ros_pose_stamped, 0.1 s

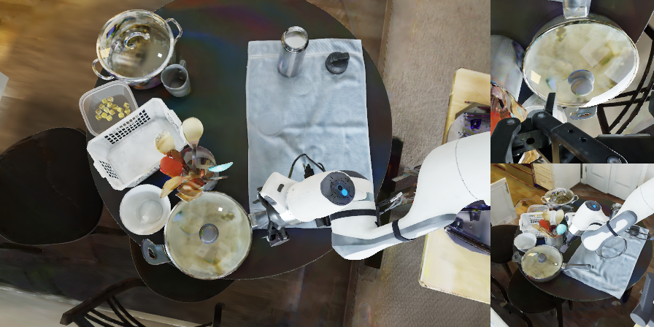R 647 317 272, 37 21 -90, -46 89 2, 89. Camera 667 400 1383, 5 -19 -98, -97 -26 0
pose: {position: {x: 0.6473, y: 0.3166, z: 0.2721}, orientation: {x: -0.229, y: 0.949, z: 0.063, w: 0.209}}
gripper: {position: 0.0885}

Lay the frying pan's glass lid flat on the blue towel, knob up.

pose: {position: {x: 0.7280, y: 0.3571, z: 0.2328}, orientation: {x: -0.222, y: 0.949, z: 0.052, w: 0.219}}
gripper: {position: 0.0886}
